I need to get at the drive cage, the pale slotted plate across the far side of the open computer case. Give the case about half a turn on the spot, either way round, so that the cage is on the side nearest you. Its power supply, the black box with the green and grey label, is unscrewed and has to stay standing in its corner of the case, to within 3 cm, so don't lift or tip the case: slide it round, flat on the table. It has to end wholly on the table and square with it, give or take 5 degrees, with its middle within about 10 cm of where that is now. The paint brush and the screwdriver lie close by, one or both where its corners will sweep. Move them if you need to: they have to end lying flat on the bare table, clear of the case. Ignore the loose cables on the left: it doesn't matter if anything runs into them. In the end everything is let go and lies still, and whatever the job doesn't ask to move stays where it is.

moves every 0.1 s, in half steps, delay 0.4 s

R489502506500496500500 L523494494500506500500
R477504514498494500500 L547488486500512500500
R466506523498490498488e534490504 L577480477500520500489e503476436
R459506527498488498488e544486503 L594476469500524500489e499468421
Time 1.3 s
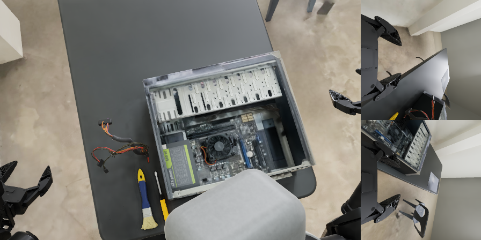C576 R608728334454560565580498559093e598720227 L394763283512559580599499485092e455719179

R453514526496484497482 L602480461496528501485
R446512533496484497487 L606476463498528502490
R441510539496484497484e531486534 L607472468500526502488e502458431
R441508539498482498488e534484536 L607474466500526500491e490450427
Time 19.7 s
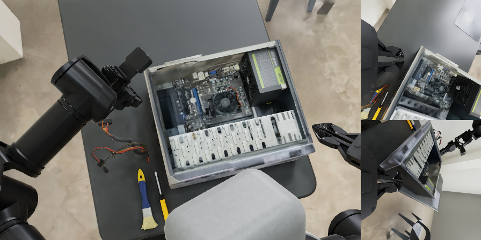C576 R599751306437553557567501574003e628687189 L467755327524595519564499423009e417674251

R538464517502500498535e506502511 L466456474502500502529
R521482508500502498521e499506506 L485478483500500502517
R509492506502502498510 L495492495500500500507
hold
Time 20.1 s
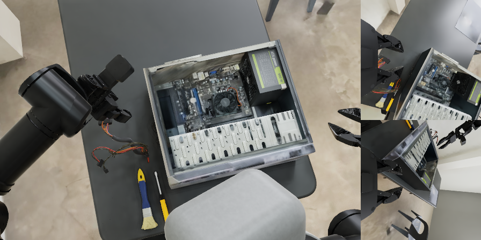C576 R610741311436552557567501574051e632685192 L459743318525595519564499423056e407668243

hold
hold
hold
hold
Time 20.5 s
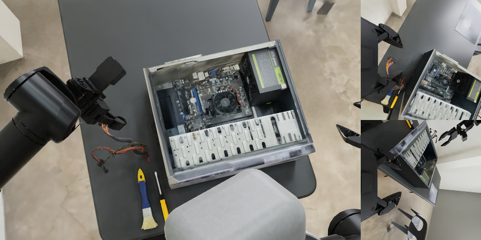C576 R613738312437553557567500574079e633685193 L456739315524595520564500423079e404664239

hold
hold
hold
hold
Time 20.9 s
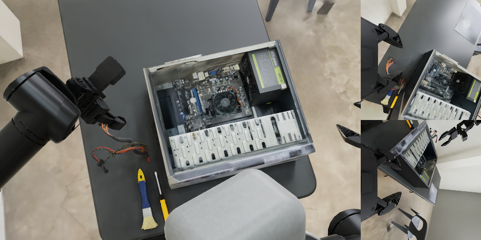C576 R614738312437552557567499574079e633685193 L456739315524595520564500423079e404664239

hold
hold
hold
hold
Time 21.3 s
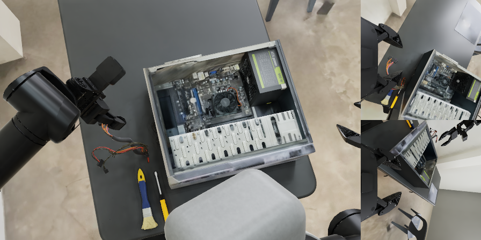C576 R614738312437552557567499574079e633685193 L456739315524595520564500423079e404664239

hold
hold
hold
hold
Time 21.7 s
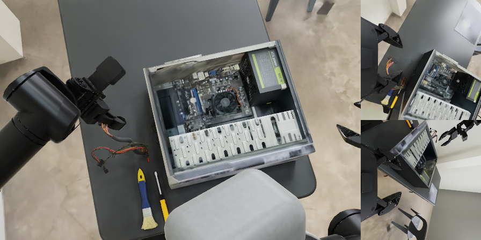C576 R614738312437552557567499574079e633685193 L456739315524595520564500423079e404664239

done
